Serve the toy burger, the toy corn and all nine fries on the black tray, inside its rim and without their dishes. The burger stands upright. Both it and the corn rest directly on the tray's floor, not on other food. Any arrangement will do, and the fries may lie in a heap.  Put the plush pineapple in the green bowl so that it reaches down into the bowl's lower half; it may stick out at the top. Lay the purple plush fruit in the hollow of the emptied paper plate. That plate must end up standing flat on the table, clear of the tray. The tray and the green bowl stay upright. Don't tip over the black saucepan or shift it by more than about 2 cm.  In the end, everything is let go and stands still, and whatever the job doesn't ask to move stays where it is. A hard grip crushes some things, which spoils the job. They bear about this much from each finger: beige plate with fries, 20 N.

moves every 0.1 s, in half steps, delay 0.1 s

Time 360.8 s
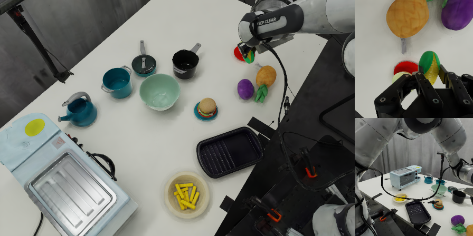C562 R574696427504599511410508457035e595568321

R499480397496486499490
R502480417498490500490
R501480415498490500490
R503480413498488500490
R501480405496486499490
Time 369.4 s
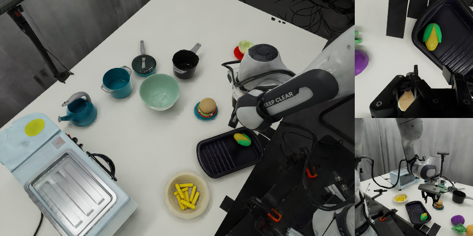C562 R550696351501600498455499411052e596543292

R454480553500488502500
R442480564500486502500
R453486551500488502500
R450492556500488500500
R448498556502488500500
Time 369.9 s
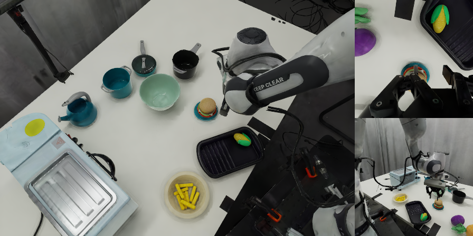C562 R542692360500600499459499409052e594545294

R445498559502488500500
R450500556502488500500
R461514543502488500500
R471524532502488500500
R479530524502490500500
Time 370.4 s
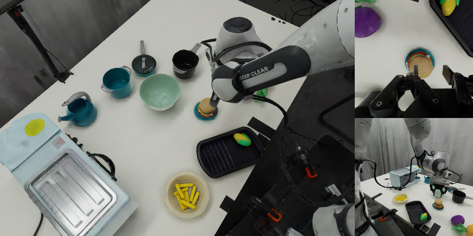C562 R534691368499600499462499408052e591549299

R482528519502490500500
R484524517502490500500
R486520516504492499500
R486518516504492501500
R486516518504492501500
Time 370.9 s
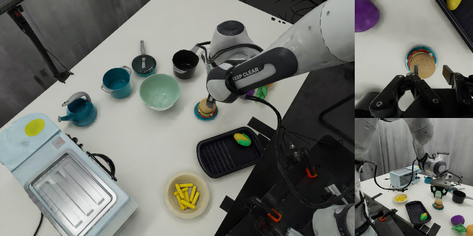C562 R531696370500600498463498407052e588553302

R486514518504492501500
R490510517504492501500
R491506515504492501500
R493502512504492501500
R495500512504492501500
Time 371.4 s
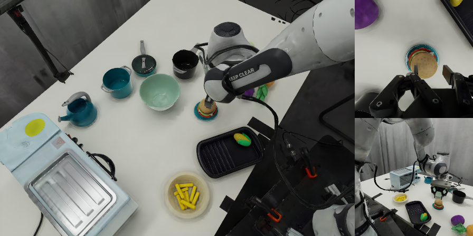C562 R530699371500600498464498407052e587554304

R494500510504494501500
R496500509504494501500
R496500509504494501500
R496500509504494501500
R496500509504494501500
R496500509504494501500
R496500507504494501500
R497500505504496501500
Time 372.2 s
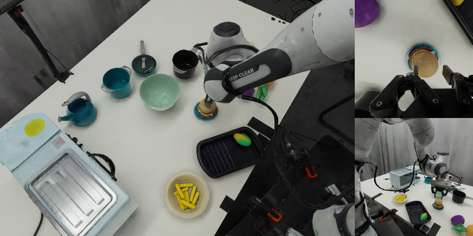C562 R530698372500600499465499406052e587555304

hold
hold
hold
hold
hold
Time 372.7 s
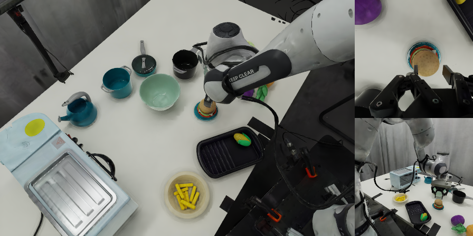C562 R529698372500600500466500406052e586555304

hold
R500512502500500500536
R500524502500500500536
R499536504500500500533
R498542507500500500524
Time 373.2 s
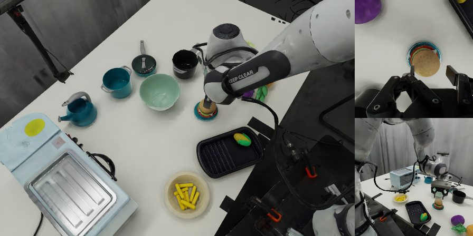C562 R529700372500600500466500406068e586556305

R496546509500500500516
R495544512500500500507
R495540512
R495534512
R497528511
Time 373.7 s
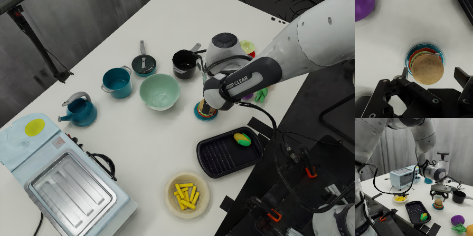C562 R529708372499600500466500406088e584560308

R497522511
R497520511
R496518509
R498520509
R498516509
